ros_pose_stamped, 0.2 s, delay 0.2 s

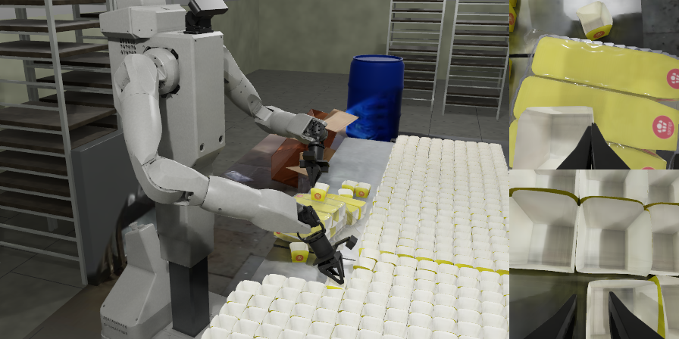R 718 -172 42, 58 4 -82, 19 -98 9, 26. L 479 139 187, 18 -56 -81, -98 -19 -8, 0. Base. Camera 1168 -1454 880, -47 81 -34, 86 50 0
right_pose: {position: {x: 0.7184, y: -0.1717, z: 0.0418}, orientation: {x: 0.947, y: 0.103, z: 0.303, w: 0.013}}
right_gripper: {position: 0.0256}
left_pose: {position: {x: 0.4789, y: 0.1391, z: 0.1870}, orientation: {x: 0.726, y: -0.614, z: 0.262, w: 0.167}}
left_gripper: {position: 0.0002}
base: {forward: 0.0000, left: 0.0000, turn_left: 0.000}

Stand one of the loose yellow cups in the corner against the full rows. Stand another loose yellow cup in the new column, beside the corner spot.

right_pose: {position: {x: 0.7162, y: -0.1650, z: 0.0457}, orientation: {x: 0.947, y: 0.106, z: 0.304, w: 0.011}}
right_gripper: {position: 0.0272}
left_pose: {position: {x: 0.4925, y: 0.0958, z: 0.1867}, orientation: {x: 0.726, y: -0.614, z: 0.261, w: 0.167}}
left_gripper: {position: 0.0000}
base: {forward: -0.0001, left: 0.0001, turn_left: 0.000}
